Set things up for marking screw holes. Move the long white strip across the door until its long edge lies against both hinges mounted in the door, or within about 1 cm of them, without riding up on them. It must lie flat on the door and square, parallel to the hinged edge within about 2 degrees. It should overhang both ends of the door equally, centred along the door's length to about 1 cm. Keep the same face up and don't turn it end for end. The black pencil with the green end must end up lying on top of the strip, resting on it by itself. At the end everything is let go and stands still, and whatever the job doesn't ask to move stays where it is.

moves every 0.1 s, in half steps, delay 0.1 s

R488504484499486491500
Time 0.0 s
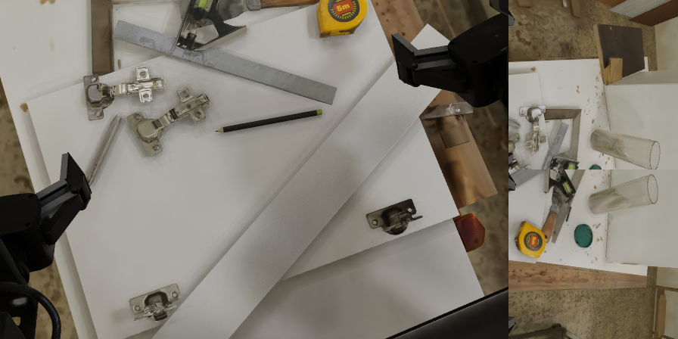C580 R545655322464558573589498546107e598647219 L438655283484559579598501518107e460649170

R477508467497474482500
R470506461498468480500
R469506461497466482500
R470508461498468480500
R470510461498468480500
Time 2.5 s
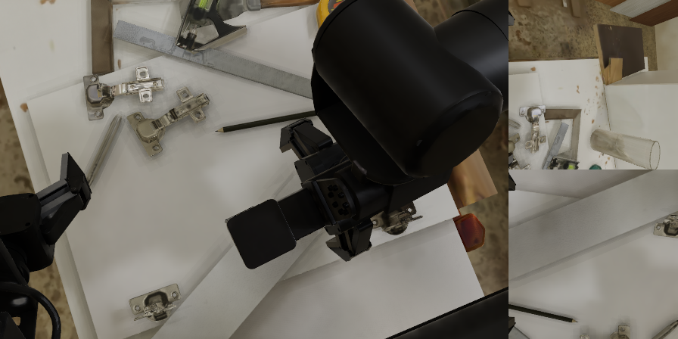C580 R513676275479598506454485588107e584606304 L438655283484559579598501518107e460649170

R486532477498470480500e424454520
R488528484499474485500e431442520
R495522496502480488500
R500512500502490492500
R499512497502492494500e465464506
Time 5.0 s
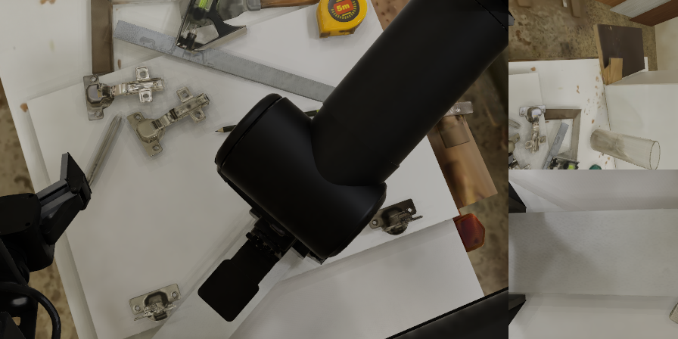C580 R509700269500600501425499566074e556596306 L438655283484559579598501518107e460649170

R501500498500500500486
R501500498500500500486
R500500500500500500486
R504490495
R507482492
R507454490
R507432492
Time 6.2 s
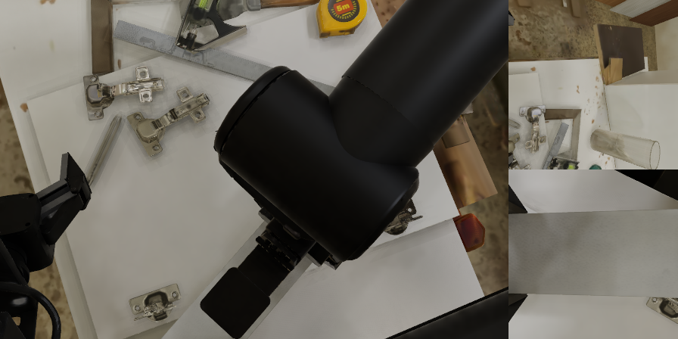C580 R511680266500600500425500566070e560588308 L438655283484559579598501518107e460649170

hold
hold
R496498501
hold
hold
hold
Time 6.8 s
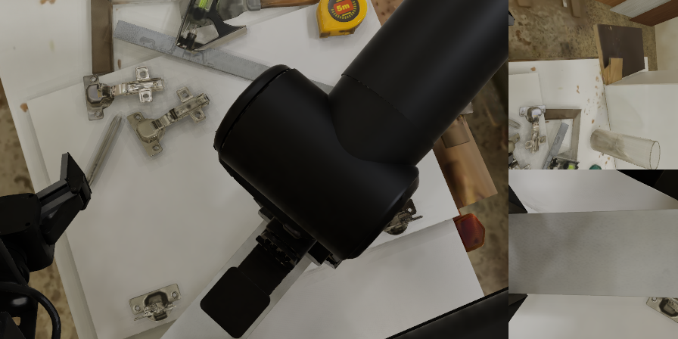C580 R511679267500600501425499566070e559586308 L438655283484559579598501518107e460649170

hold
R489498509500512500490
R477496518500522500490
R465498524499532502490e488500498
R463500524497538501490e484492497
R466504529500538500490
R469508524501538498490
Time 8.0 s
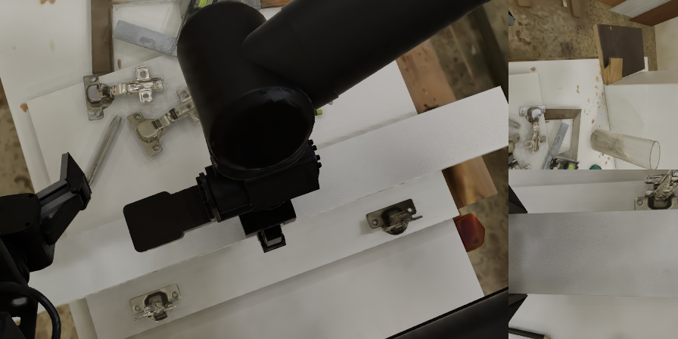C580 R500687274499600501467499594070e555592306 L438655283484559579598501518107e460649170

R506538489
R506532489
R505528491
R505522491
R502514494
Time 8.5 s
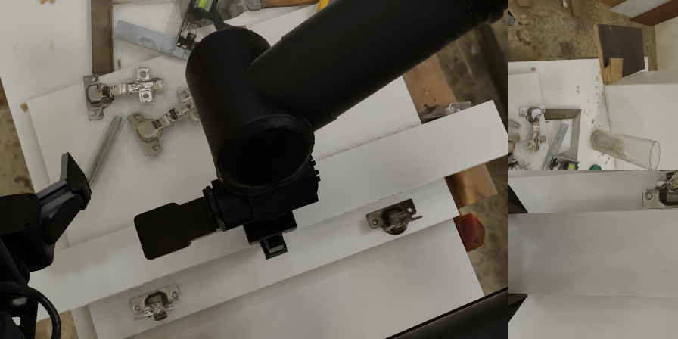C580 R500696273500600501467499594070e554598305 L438655283484559579598501518107e460649170

R502512494
R502512494e508520496
R504514493e508522496
R502512492
R501510496
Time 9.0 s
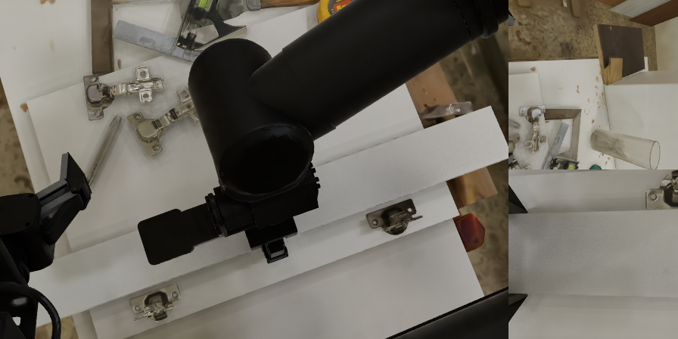C580 R501699271500600501467499594070e554601304 L438655283484559579598501518107e460649170

R501510498
R503508497
R501504496
hold
hold
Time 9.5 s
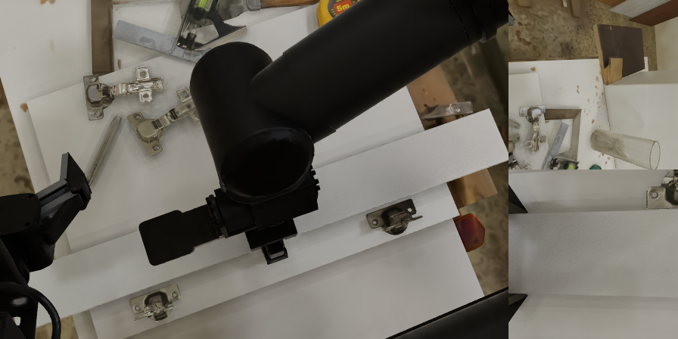C580 R501700271500600501467499594070e554602303 L438655283484559579598501518107e460649170

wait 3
R503502499500500500517
R503502499500500500517
R503500499500500500513
hold
hold
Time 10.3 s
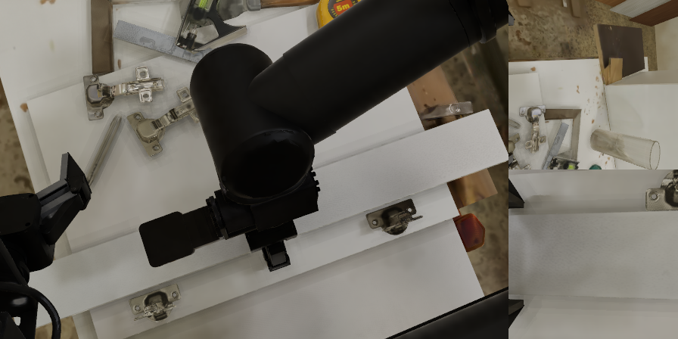C580 R501700271500600501467499594086e555602304 L438655283484559579598501518107e460649170

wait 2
R501458509500504500500
R501414517500508500500
R495412555501510503490
R499428582501510503490
R504462587504510501480
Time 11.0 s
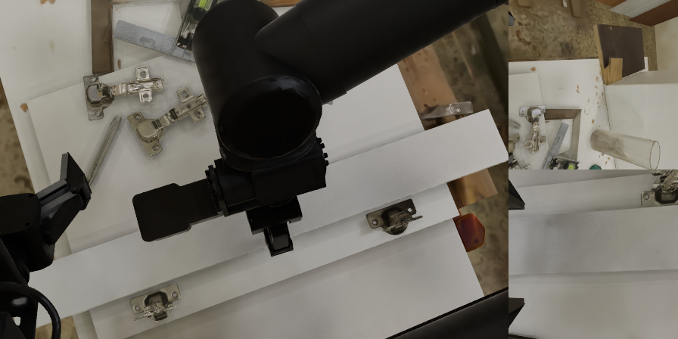C580 R502686277501600499473501596081e558594307 L438655283484559579598501518107e460649170

R502490580503508503485
R504502566500506500491
R503500543e504472506
R500504534502504501487e499472504
R505510537503504499487
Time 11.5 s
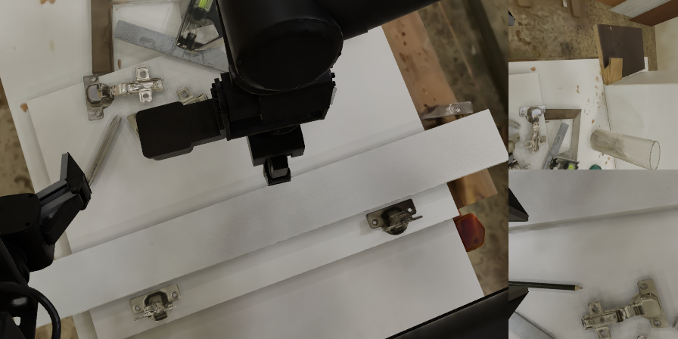C580 R503684293500600500478500598062e564589309 L438655283484559579598501518107e460649170

R504512535502504501491
R502510528
R504508520
R503506518
R501506515501502498500
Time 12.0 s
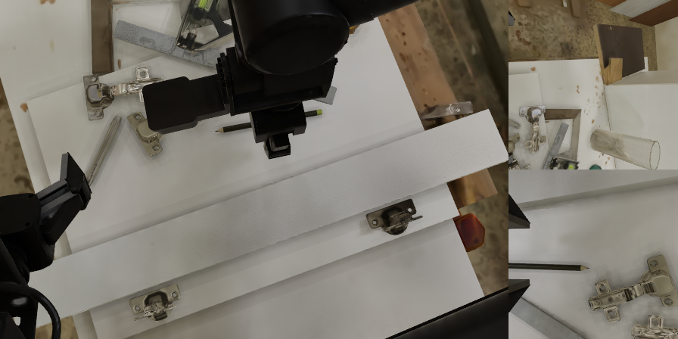C580 R504687299499600500480499598051e565587309 L438655283484559579598501518107e460649170

R500504515
R500504513
R500504515500502500500
R500504513
R499502508
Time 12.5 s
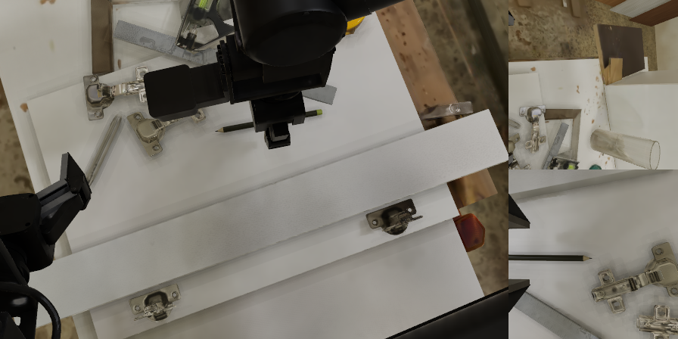C580 R504688302500600500481500598051e564587309 L438655283484559579598501518107e460649170

hold
hold
hold
R501522503502500501471
R503546503502500501471
R505550497498500499481
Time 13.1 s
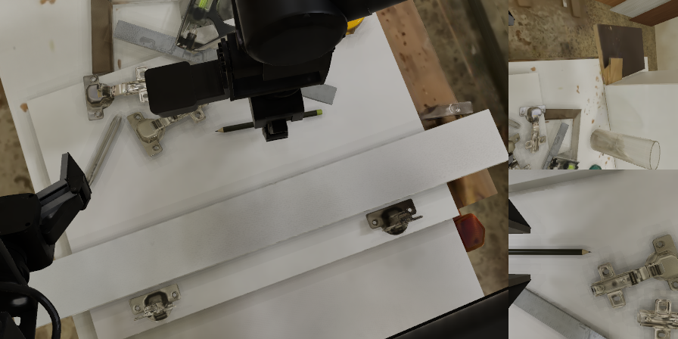C580 R504691304499600501481498598034e564588309 L438655283484559579598501518107e460649170

R504538495498500499495
R501524498
R501516498
R501508498500500500478
R501504498500500500478e503512499
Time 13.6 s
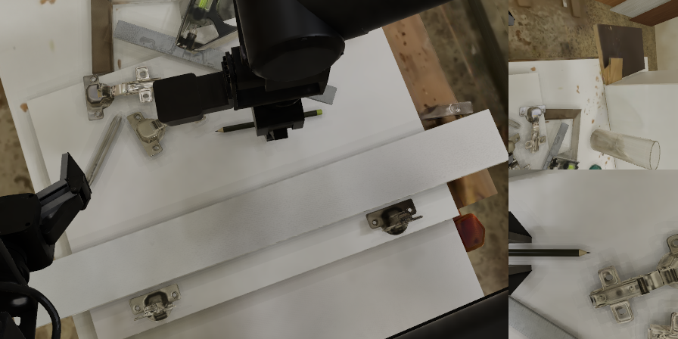C580 R504698303499600501482499598017e563593308 L438655283484559579598501518107e460649170

R500502500500500500489
R499500497498500499494
R501500498498500499494
R501500498500500500494
R501488498
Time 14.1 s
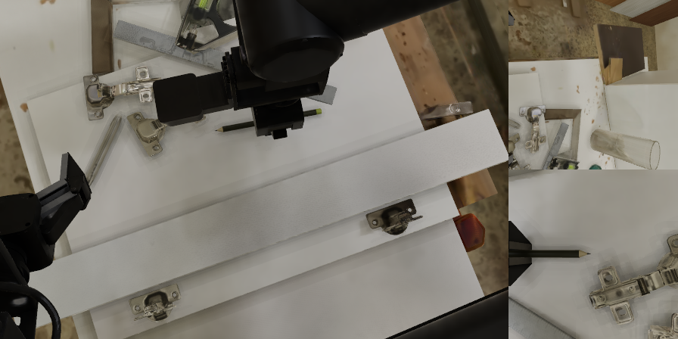C580 R504698303500600501482499598008e564593308 L438655283484559579598501518107e460649170

R501474498
R497448503
R496428505
R494452506
R494482506
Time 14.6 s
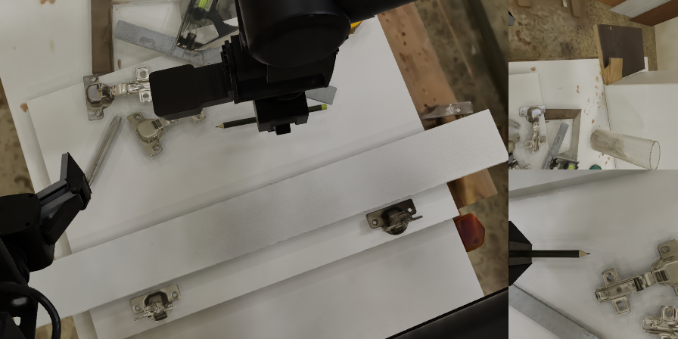C580 R504689303500600500482500598008e566589309 L438655283484559579598501518107e460649170

hold
hold
R510492474500496500494
R520484445500492500494
R519486441498492499494
R518494443500492500494
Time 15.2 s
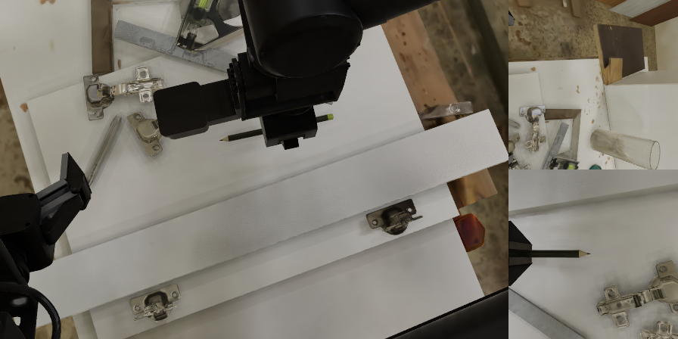C580 R507686296500600501478499598008e567588309 L438655283484559579598501518107e460649170

R520500437500492500494
R519504439498492499494e502500501
R517514453498492499494e498500499
R513520464500494500494
R512520468500496500494
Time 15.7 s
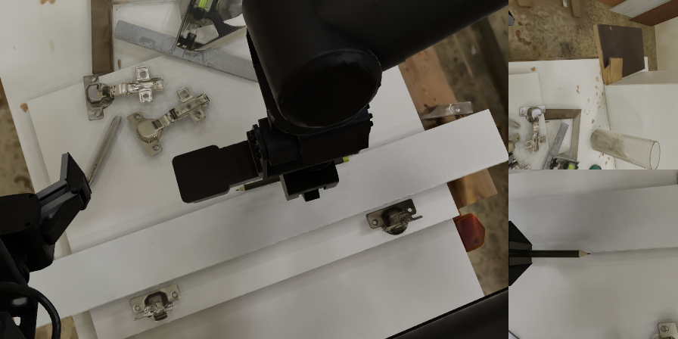C580 R511687283500600501472499596008e568590309 L438655283484559579598501518107e460649170

R509516471498496499494
R507514477
R505510483500496500494
R504506487
R500508494
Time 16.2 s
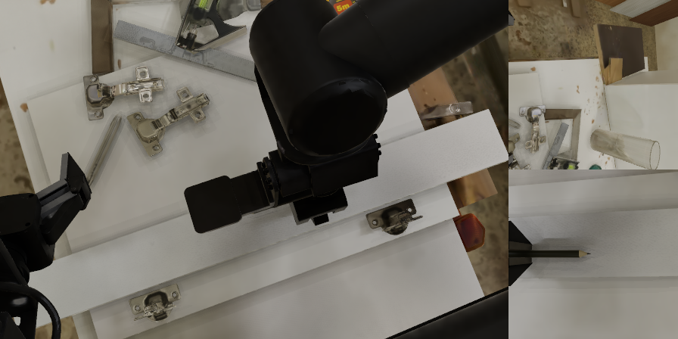C580 R513690277500600501470499595008e568593308 L438655283484559579598501518107e460649170

R501512496
R502512494500498500494
R502512494500496500494
R499512496
R499508496
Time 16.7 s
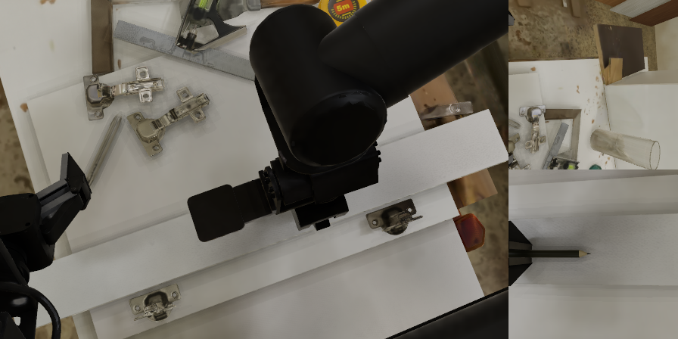C580 R514693276500600501468499595008e567595308 L438655283484559579598501518107e460649170

R499504497
hold
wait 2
R499500502500500500518
R500500500500500500518
R500500500500500500513
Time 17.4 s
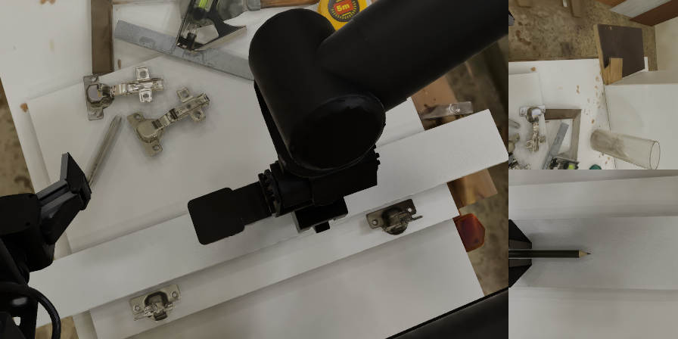C580 R514694276500600501467499595015e567595308 L438655283484559579598501518107e460649170

hold
hold
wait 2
R500474500500500500509
R500448500500500500509
R499416516501498503522
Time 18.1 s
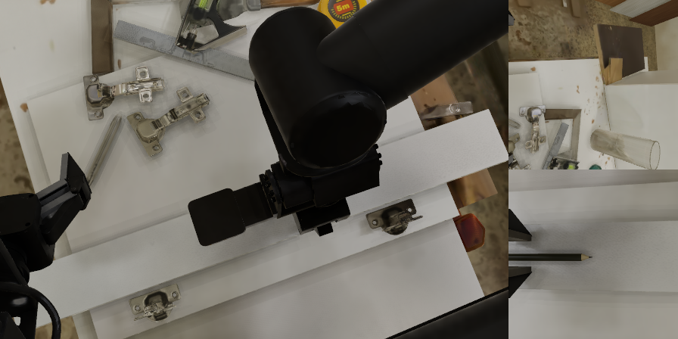C580 R514691275501600500468500595028e568593308 L438655283484559579598501518107e460649170

R504398528501498503518
R507392544503500503527
R511394552504500501519
R504438535502500501511
R495478515e504472499
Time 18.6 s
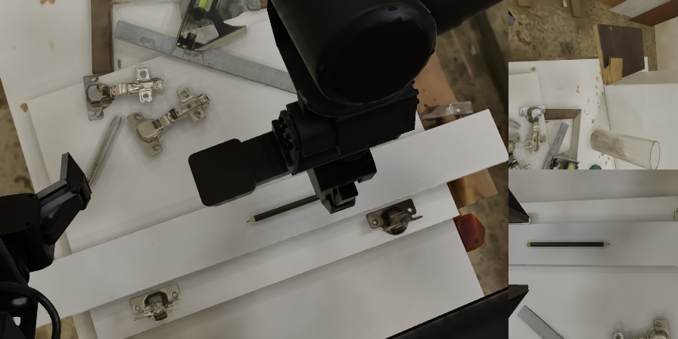C580 R516667283500600500467500594062e574578310 L438655283484559579598501518107e460649170

Re500484500
hold
hold
hold
hold
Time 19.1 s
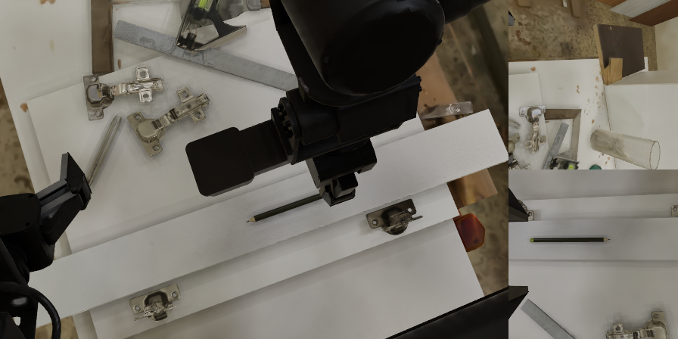C580 R516666284500600500467500594063e574575310 L438655283484559579598501518107e460649170

hold
hold
hold
hold
hold
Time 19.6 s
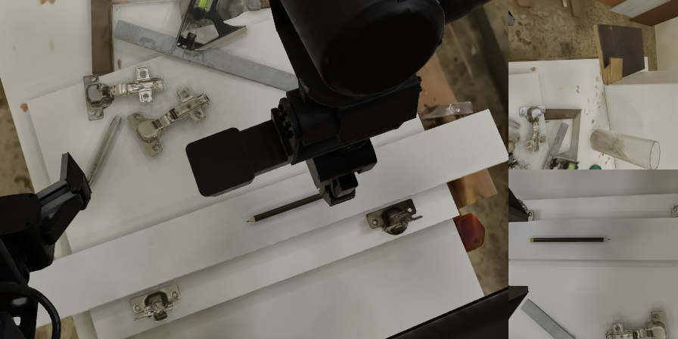C580 R516666284500600500467500594063e574575310 L438655283484559579598501518107e460649170

hold
hold
hold
hold
hold
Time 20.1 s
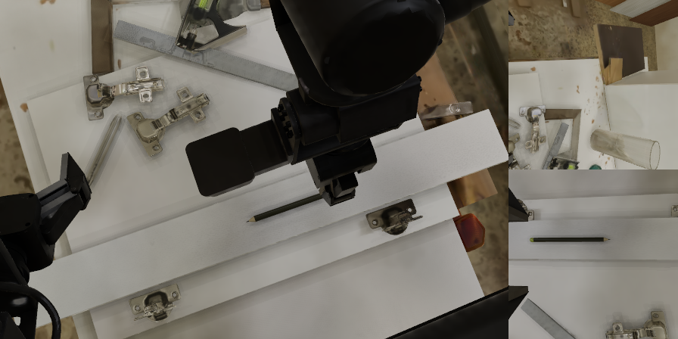C580 R516666284500600500467500594063e574575310 L438655283484559579598501518107e460649170

done
